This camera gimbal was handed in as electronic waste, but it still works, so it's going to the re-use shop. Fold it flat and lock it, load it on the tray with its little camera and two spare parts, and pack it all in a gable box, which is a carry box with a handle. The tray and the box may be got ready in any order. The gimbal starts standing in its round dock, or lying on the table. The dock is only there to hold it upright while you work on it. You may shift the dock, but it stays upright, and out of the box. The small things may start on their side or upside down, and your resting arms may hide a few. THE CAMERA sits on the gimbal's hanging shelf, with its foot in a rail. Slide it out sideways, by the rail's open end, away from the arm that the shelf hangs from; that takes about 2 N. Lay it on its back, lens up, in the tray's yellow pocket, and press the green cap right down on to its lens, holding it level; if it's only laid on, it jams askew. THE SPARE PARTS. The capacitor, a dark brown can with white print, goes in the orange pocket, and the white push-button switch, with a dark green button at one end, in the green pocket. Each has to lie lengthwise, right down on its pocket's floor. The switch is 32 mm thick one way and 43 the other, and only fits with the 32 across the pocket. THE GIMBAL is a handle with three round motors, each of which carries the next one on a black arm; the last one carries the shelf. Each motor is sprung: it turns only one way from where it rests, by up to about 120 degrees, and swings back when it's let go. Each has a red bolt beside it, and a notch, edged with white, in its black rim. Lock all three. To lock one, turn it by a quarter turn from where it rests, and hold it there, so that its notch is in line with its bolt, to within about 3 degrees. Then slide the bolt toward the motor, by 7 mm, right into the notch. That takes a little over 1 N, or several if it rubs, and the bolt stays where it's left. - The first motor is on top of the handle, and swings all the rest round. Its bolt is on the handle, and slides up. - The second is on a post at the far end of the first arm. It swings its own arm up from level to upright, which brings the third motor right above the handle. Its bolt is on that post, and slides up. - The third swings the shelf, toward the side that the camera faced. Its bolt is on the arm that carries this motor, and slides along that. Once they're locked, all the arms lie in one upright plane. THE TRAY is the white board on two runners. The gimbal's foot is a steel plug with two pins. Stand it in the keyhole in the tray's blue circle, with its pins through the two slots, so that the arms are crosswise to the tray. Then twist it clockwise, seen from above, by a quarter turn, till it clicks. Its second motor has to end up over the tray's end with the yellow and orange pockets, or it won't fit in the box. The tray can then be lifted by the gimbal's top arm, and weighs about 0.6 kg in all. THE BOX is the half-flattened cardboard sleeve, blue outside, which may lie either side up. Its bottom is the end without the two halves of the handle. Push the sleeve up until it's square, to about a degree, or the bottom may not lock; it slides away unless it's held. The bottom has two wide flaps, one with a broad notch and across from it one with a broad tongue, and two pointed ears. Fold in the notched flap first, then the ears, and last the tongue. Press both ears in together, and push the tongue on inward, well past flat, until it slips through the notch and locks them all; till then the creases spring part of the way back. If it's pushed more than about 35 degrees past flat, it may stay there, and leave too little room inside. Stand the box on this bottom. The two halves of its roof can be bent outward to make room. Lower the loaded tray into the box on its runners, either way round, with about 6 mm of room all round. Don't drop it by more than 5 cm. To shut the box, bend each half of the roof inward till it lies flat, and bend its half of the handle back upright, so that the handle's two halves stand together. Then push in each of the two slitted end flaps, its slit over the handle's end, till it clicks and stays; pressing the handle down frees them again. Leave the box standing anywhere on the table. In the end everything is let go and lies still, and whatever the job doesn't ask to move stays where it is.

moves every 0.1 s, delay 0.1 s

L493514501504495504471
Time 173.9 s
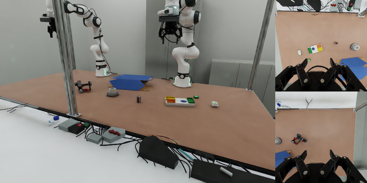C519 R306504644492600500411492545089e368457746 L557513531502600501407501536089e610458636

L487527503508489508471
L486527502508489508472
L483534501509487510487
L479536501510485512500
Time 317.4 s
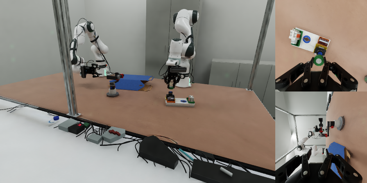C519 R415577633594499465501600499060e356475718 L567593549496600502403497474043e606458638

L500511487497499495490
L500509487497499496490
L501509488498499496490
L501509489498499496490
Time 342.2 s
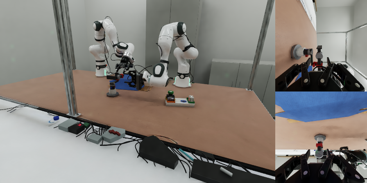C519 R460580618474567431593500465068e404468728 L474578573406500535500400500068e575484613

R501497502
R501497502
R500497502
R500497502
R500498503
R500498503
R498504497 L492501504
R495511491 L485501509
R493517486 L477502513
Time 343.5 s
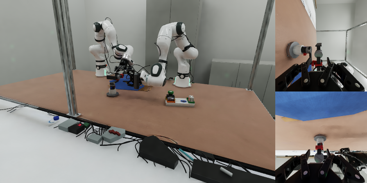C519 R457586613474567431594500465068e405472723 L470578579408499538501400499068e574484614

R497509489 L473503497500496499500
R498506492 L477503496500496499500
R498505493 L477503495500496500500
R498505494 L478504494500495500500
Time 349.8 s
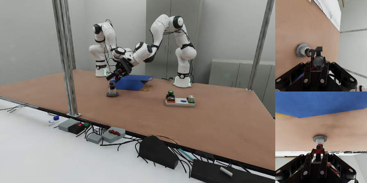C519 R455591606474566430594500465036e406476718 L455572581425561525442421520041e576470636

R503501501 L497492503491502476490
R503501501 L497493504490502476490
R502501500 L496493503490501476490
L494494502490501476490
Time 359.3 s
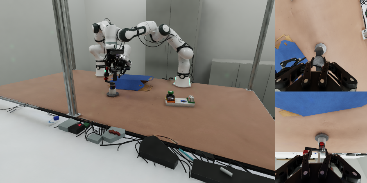C519 R452587606473572436593502463055e403474719 L449567584500600499430499429040e552491646

R505516480502498497500 L495506500499493498490
R506514482502498497500 L495506500500494498490
R506513485502498497500 L495506500500489498490
R507511487501499497500 L495506500500482498490
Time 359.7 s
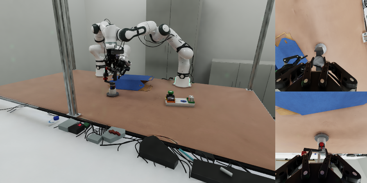C519 R451588603473573437593502463055e402476717 L449567584500600499435499424040e552491646

R507510489501499497500 L495506500500477498490e493512497
R507510489 L495506500500475498490e493512497
R507510489 L495506500500475498490
R507510489 L495506500500475498490
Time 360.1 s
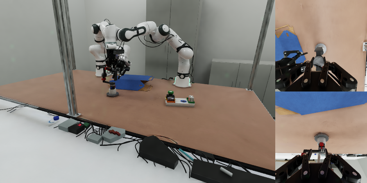C519 R451589603474573437593501463055e402476717 L449567584501600499454500411040e552491646

R507510489 L495506500500483498490
R507510489 L495506500500490498490
R506509490 L495506499500495499490
R504507493 L495506499
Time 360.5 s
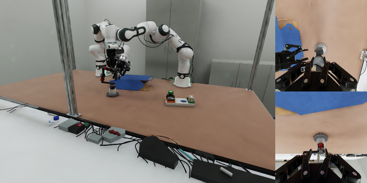C519 R452590602475574437593500463055e403477716 L449567584501600499470500405040e552492646

R503504496 L495506500
L495506500
R501498501 L495506500
R500497502 L495506500
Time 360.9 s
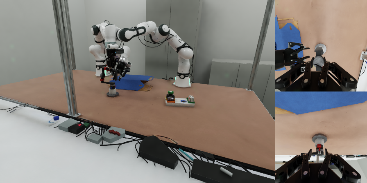C519 R453592600476575438593500463055e403479714 L449567584501600499471500404040e551492646

R500497502 L495506500
R500497502 L495506500
R499497502 L496506501
R499497502 L496506501
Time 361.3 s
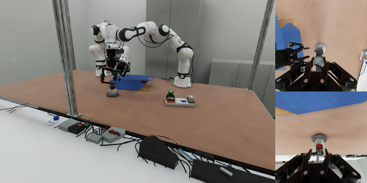C519 R453592600476575438593499463055e403479713 L449567584501600499471500404040e551492646

R499497502 L496506501
R496507495500497501500 L496506501
R493515489500496501500 L496506501
R492517487500495501500 L496506501
R492520483499496500500 L496506501
R494519482498496500500 L496506501
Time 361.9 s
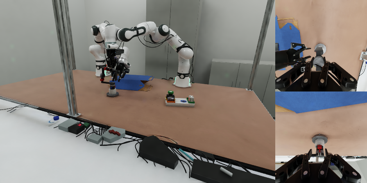C519 R452595598477575438594500466055e403480712 L449567584501600499471500404040e551492646

R496516483498497501500 L496506501
R498512486498498501500 L496506501
R499509488498498501500 L496506501
R500507489498498501500 L496506501
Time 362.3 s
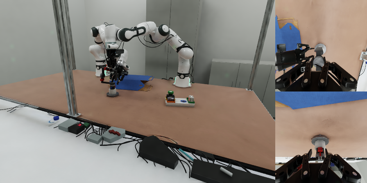C519 R450600595478576438594500467055e402484709 L449567584501600499471500404040e551492646

R499506489498498501500 L496506501
R499506489498498501500 L496506501
R499507489498498501500 L496506501
R499507490498498501500 L496506501
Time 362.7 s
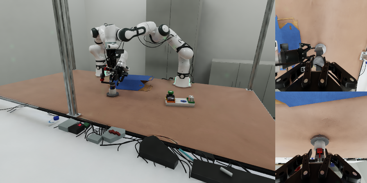C519 R449602593478576439594500467055e403486707 L449567584501600499471500404040e551492646

R499505492498498501500 L496506501
R500503493497498501500 L496506501
R500501495497498501500 L496506501
R500500496498498500500 L496506501
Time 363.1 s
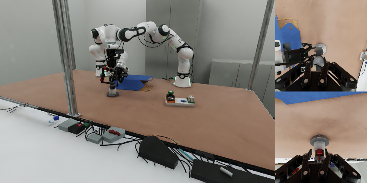C519 R449604591478576438595500468055e403487706 L449567584501600499471500404040e551492646

R501499496 L496506501
R500499497 L496506501
R500499497 L496506501
R500500497 L496506501
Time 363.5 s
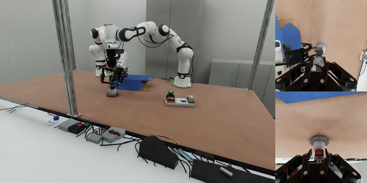C519 R449604591479576438595500468055e403488706 L449567584501600499471500404040e551492646

R500500498 L496506501
R500500498498499501460 L496506501
R500500498498499501460 L496506501
R500500498498499501460 L496506501
R500500498498499501464 L496506501
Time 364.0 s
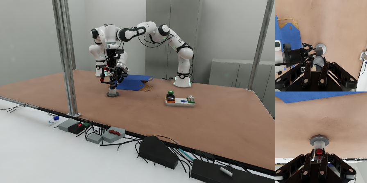C519 R449604591479576438595500468029e403488706 L449567584501600499471500404040e551492646

R498500498498499501478 L496506501
R498500498498499501478 L496506501
R498500498498499501478 L496506501
R498500498 L496506501
R498500498 L496506501
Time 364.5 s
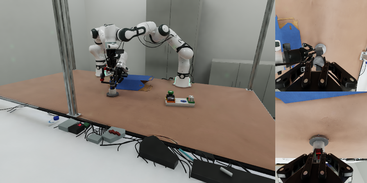C519 R449604591480576438595500469022e403488706 L449567584501600499471500404040e551492646

R498500498 L496506501
R498500499 L495506502
L496506502
L496506502
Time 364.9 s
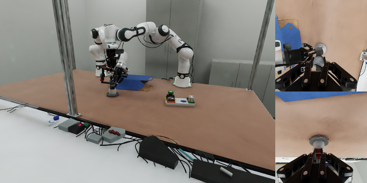C519 R449604591480575437595500470022e403488706 L448567584502600499471500404040e551493646

L497506502
L497506502
L497506502
L497506502
L497506502
L497506502
R499497499 L497506502
R499494499 L497506502
R499494499 L497506502
R499491499 L497506502
R499488499 L497506502
R499488499 L497506502
R499485499 L497506502
R499482499 L497506502
R499482499 L497506502
R499479499 L497506502
R499476499 L497506502
R499476499 L497506502
R499477500 L497506502
